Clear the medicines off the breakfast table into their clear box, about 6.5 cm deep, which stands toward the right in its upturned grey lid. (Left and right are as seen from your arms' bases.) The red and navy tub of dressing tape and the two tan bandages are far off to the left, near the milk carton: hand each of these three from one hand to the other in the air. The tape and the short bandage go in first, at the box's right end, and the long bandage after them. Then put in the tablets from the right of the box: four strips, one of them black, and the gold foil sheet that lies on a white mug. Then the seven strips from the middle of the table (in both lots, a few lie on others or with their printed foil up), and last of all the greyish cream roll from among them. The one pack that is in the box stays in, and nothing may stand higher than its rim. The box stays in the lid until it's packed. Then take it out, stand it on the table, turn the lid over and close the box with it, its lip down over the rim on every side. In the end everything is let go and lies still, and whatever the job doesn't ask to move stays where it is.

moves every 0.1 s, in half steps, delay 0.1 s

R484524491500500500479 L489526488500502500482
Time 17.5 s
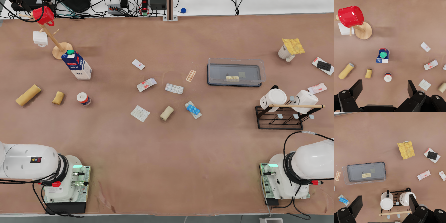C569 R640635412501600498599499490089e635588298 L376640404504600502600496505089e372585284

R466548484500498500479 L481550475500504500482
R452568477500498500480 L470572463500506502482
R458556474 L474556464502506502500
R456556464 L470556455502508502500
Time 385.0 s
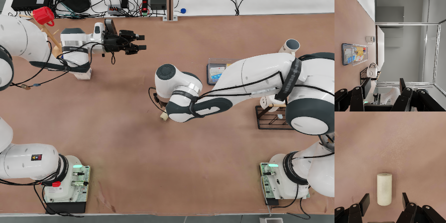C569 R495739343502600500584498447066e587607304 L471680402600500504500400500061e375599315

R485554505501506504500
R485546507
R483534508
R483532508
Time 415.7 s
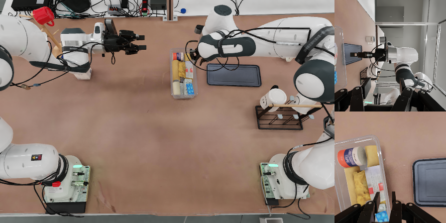C569 R537731409487599502599513489026e605608321 L471680402600500504500400500061e375599315

R563496460493556497500
R558494464494556499500
R554490466496556499500
R554488466496556501500
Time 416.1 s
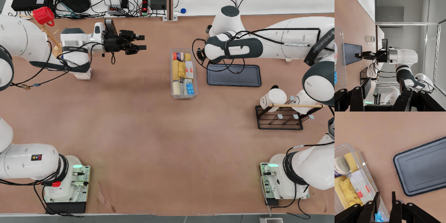C569 R546730405491600502593509463026e607603317 L471680402600500504500400500061e375599315

R553486469496556501500
R553486469496558501500
R553486469496558501500
R553486469496558501500
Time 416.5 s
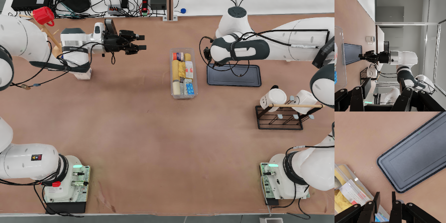C569 R554728403494600503579507439026e609600313 L471680402600500504500400500061e375599315

R553488469496556501500
R553488469496556501500
R553488469496556501500
R553488469496556501500
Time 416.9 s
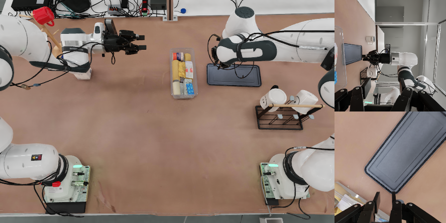C569 R561727401496600503562505422026e611597309 L471680402600500504500400500061e375599315

R553486469498556500500
R553486469498554498500
R555486468498554498500
R539488474498538498500
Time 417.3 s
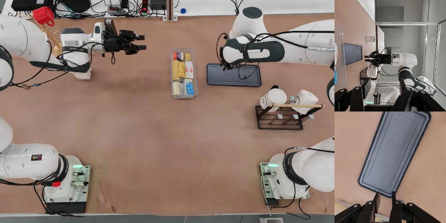C569 R568725398497600502539503408026e614594306 L471680402600500504500400500061e375599315

R540490475498536498500
R536490476498534498500
R536492476497534496500
R528492478498524498500
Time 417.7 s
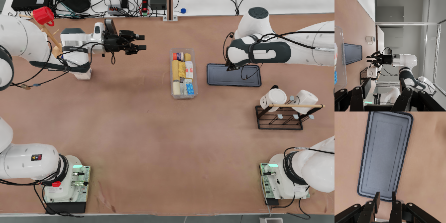C569 R574724397498600502518502402026e616592303 L471680402600500504500400500061e375599315

R526492478498522498500
R525492481496520499500
R525492481496520499500
R527492480498520498500
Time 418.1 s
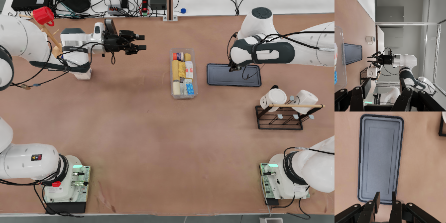C569 R577723396499600501507501400026e618592302 L471680402600500504500400500061e375599315

R527492480498522498500
R522492479498520498500
R516492480498514498500
R511494483498508498500
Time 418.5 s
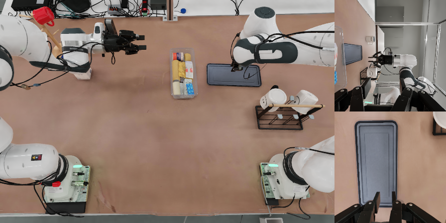C569 R580722395499600501498501400026e618591301 L471680402600500504500400500061e375599315

R509494484
R507496486
R507496486
R506496489
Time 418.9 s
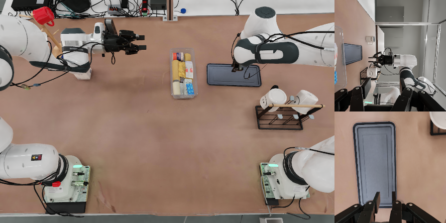C569 R580722394500600500497500400026e619591300 L471680402600500504500400500061e375599315

R504496491
R503498495
hold
hold
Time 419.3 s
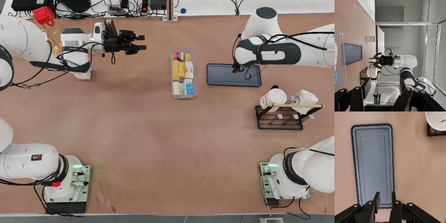C569 R581722393500600500496500400026e620590299 L471680402600500504500400500061e375599315

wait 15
R509528496
R520556490
R530576486
R537592482
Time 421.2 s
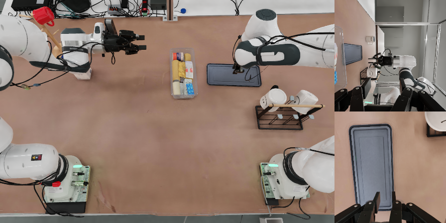C569 R582725392501600499495500400026e619591300 L471680402600500504500400500061e375599315

R539596482
R537592482
R532586485
R524576489501498506500
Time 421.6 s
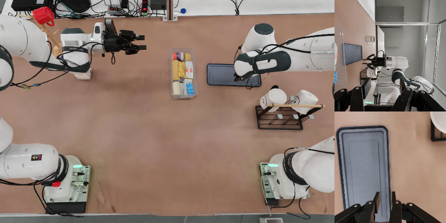C569 R588738389503600500495500400026e616593305 L471680402600500504500400500061e375599315

R517564492501500506500
R507546494499500506500
R501538496499500506500
R496532499500500508500
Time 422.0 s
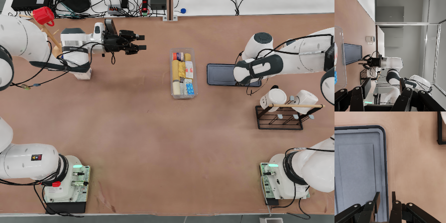C569 R591748387503600500496500400026e613596309 L471680402600500504500400500061e375599315

R494530501502500508500
R496528501502500508500
R496526503501500506500
R496526501501500506500
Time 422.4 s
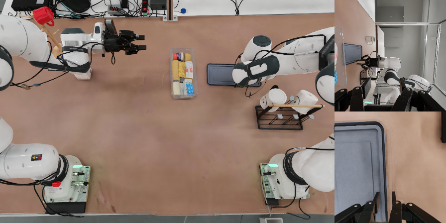C569 R591751387503600500496500400026e612598312 L471680402600500504500400500061e375599315

R496524503501500506500
R496524503499500506500
R496518503499500506500
R497512505499500506500
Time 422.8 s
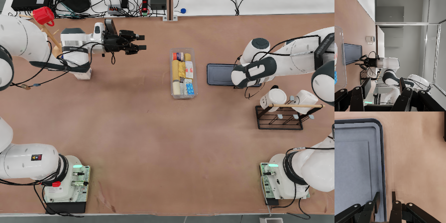C569 R591754386503600500496500400026e611599313 L471680402600500504500400500061e375599315

R495508507502500508500
R494506509502500508500
R493506507501500506500
R495506507501500506500
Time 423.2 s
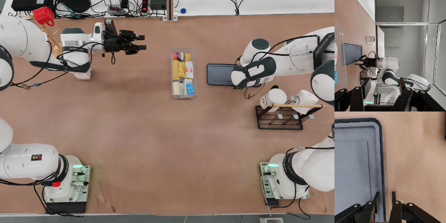C569 R591755387502600500496500400026e611600314 L471680402600500504500400500061e375599315

R497506505
R497504505
hold
hold
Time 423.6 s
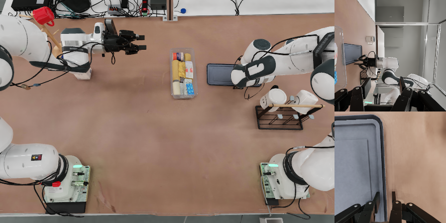C569 R591756387500600500496500400026e611600315 L471680402600500504500400500061e375599315

R498500500500500500474
R498500500500500500474
R500500500500500500474
R502500498498500500491
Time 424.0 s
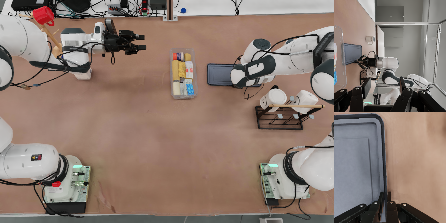C569 R591755388500600500496500400006e611600315 L471680402600500504500400500061e375599315

hold
hold
hold
hold
